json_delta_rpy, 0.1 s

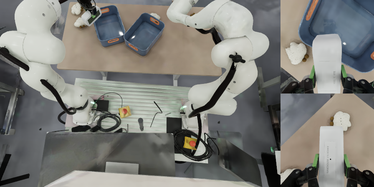R 639 -275 179, 37 -38 -85, -72 -69 0, 47. L 565 349 175, -1 0 -100, -60 -80 0, 47. Camera -209 -16 1050, 26 1 -97, 5 -100 1

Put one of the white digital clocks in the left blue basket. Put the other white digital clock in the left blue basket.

{"right": {"grip": 0.08}, "left": {"position": {"x": 7.6, "y": -10.9, "z": -0.8}, "rotation": {"roll": -0.1, "pitch": -0.3, "yaw": -4.1}, "grip": 0.09}}
